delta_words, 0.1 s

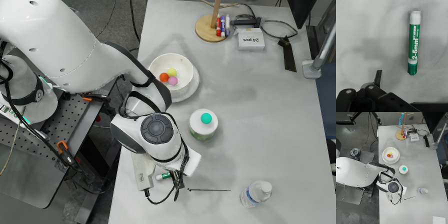R 24 888 247, 14 99 2, -26 1 97, 88. Camera 985, 0 89 45, 100 0 0

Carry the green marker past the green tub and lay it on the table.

R left 13 up 57 away 6 tipaway 1 tipleft 1 open 1
